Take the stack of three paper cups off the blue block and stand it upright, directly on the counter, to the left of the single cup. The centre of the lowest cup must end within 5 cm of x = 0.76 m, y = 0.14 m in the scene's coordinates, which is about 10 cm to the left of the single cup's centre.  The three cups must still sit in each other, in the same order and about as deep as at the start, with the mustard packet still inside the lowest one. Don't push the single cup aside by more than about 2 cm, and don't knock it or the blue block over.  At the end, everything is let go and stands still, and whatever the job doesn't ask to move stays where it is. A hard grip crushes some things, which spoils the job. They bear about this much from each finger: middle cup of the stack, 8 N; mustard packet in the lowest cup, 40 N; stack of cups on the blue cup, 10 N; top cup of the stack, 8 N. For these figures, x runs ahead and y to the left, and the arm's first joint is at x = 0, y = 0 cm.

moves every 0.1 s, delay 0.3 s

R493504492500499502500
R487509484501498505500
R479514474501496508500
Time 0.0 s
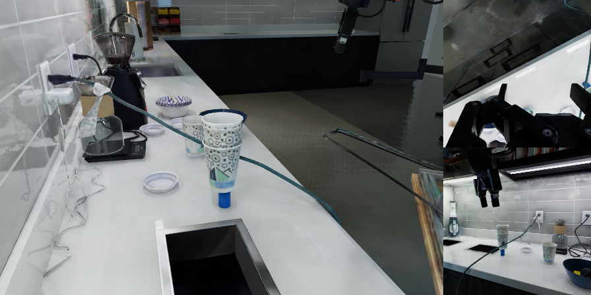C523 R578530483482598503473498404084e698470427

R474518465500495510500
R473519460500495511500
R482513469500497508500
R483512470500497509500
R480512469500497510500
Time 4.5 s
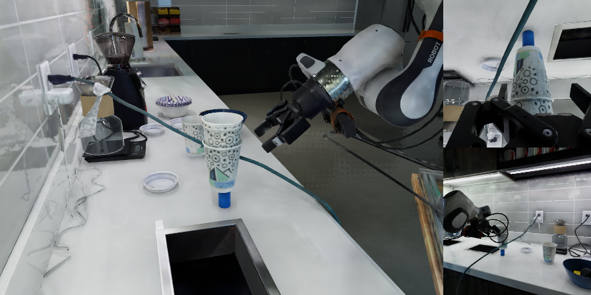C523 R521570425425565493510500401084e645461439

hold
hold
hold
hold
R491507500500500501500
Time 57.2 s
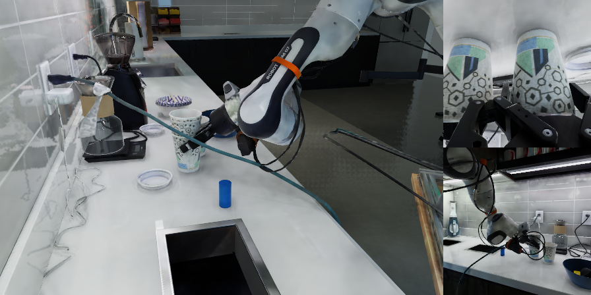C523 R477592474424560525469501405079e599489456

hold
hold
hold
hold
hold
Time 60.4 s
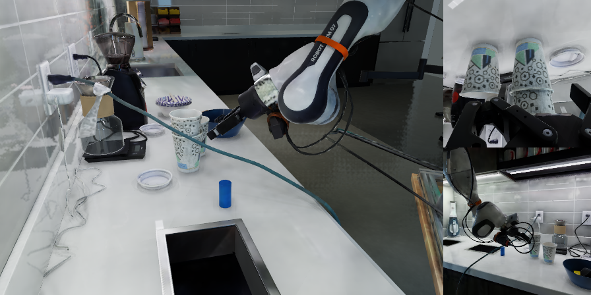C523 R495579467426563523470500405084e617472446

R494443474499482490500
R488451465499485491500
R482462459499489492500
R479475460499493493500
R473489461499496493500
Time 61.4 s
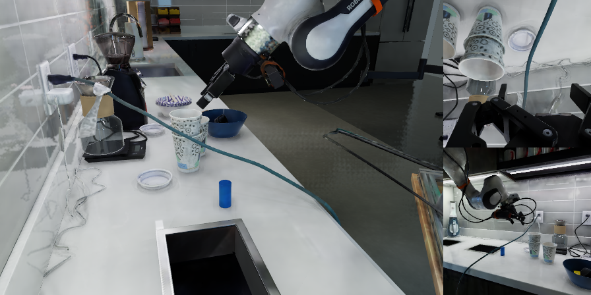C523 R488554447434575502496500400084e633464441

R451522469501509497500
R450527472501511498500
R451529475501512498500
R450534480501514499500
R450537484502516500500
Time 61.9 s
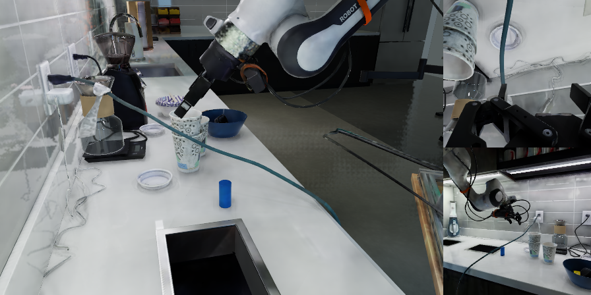C523 R477557434438578505490499401084e624468436

R455534488502515501500
R456537493503516501500
R456540496503517502500
R460536499503515502500
R460539502504515502500
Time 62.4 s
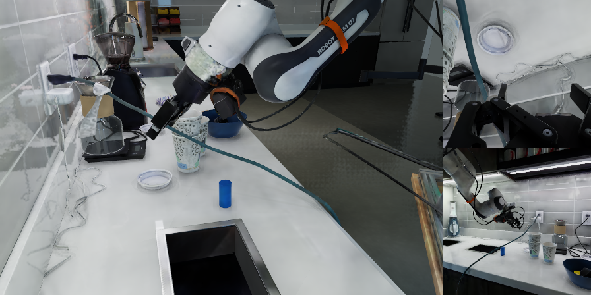C523 R465567429441579516471498404084e611477426

R461542506504515502500
R463542508504514502500
R464544511503512503500
R465545515503511503500
R466546517502511502500
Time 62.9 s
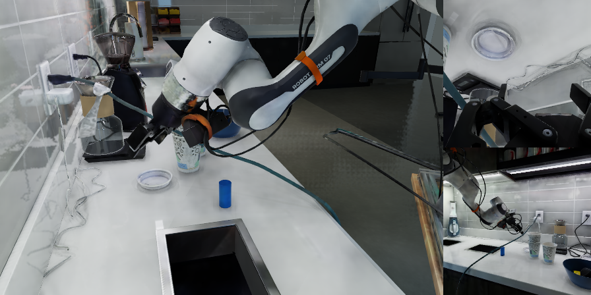C523 R456578431444577530452499412084e601490418

R467545522502509502500
R468543525501508501500
R470541526501506501500
R475534520500505501500
R479530517499503500500
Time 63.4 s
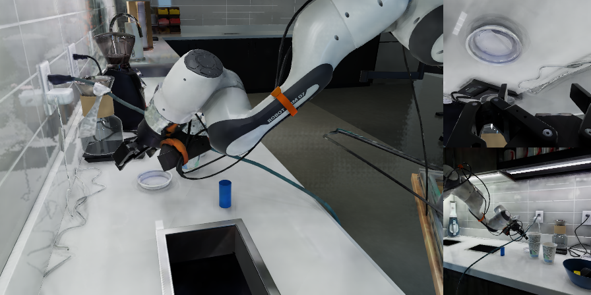C523 R447589440447574541440501420084e592504415

R482526513499502500500
R484523512
R486522510498501499500
R488522508
R490522505
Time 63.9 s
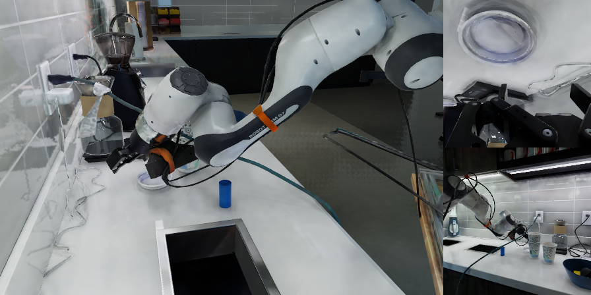C523 R441596449448572545435501424084e587514418

R491522503498500498500
R492522502498500498500
R493522502498500498500
R493522503497500498500
R494521502497500498500
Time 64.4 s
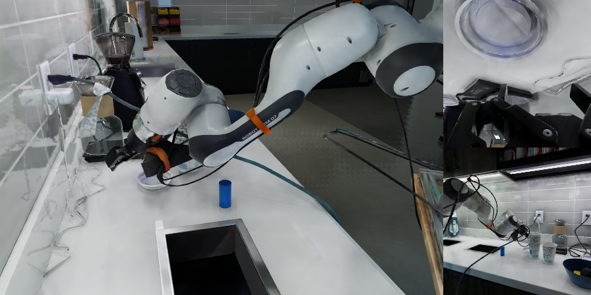C523 R439596454448571547434501425084e585517420

R494521500497499498500
R495520497497499497500
R496520495497499497500
R496520494497499497500
R496520494497498497500
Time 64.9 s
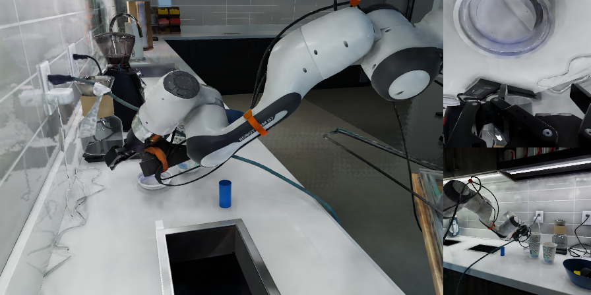C523 R438597456448571548433500426084e584519421

R496517495498498498500
R496511497
R497504499
R498499499
R500497499
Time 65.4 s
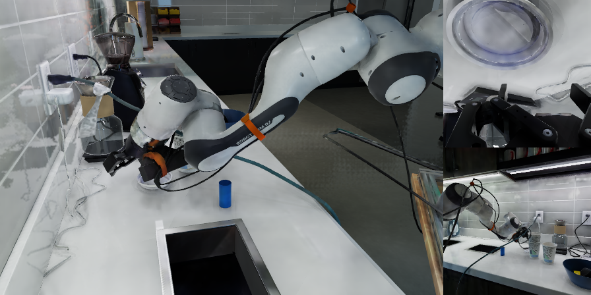C523 R437602455449573546433500426084e583522422

R501497499
R502498499
R503499500
R503500500
R503500500
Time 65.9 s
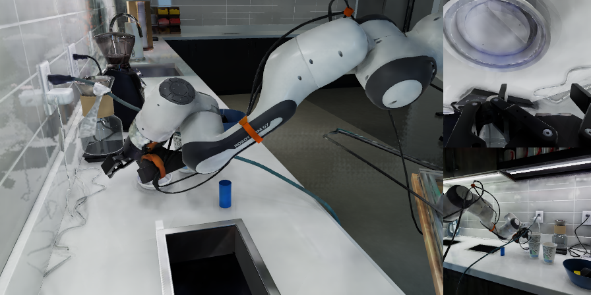C523 R436602455449573545434500425084e582524423

R503500500
R503500500
R503500500
R497499498501506503500
R492499495501512506500
R487499495502518509500
R481501495503520512500
R481509495503514511500
R482517496503508509500
R488519496502503506500
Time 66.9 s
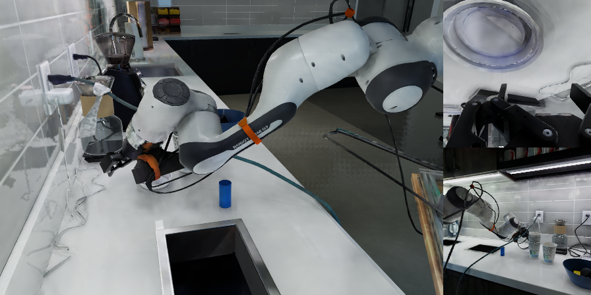C523 R437601455453572551425498434084e582526422

R492515497502501505500
R497507497501501504500
R500501496501500504500
R500498495501500504500
R503499494501500504500
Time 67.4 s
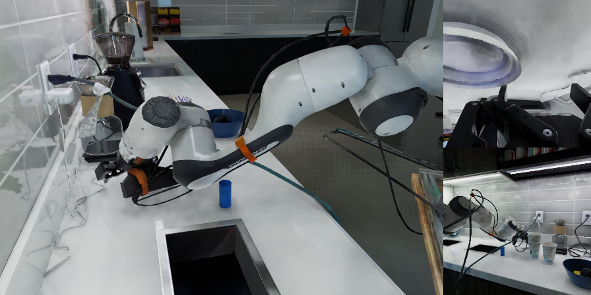C523 R435606454455569557419496441084e581536422

R506498495500500504500
R507497495500500503500
R509496496
R510495496
R508495496
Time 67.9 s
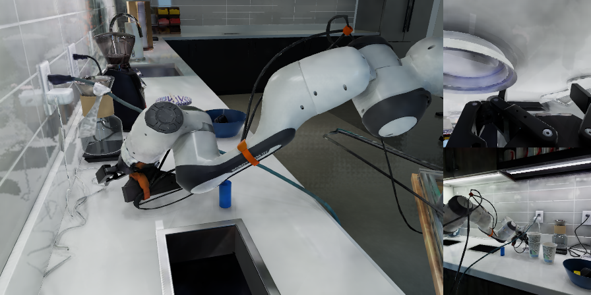C523 R436607452454568557420495440084e581535420

R506496497500501503500
R503496499501501503500
R501496500501500503500
R500496500501500503500
R499496500501500503500
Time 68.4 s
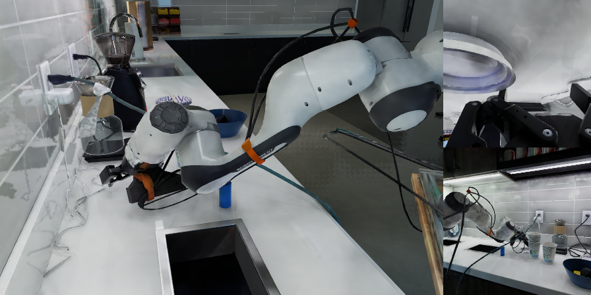C523 R438607451454568557419495441084e583531416

R499496500
R499497500
R500498500
hold
hold
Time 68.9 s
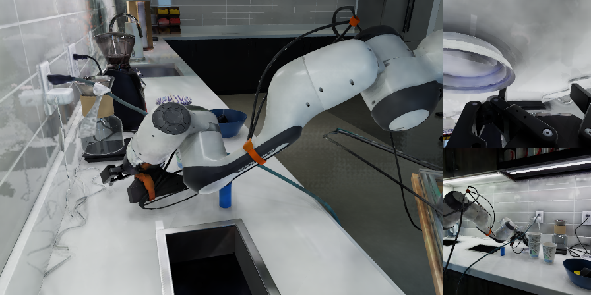C523 R439607451453567557419494441084e583531415

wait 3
R498496500
R496491500
R495480494500499499500
R495470489500498498500
R502460476500494495500
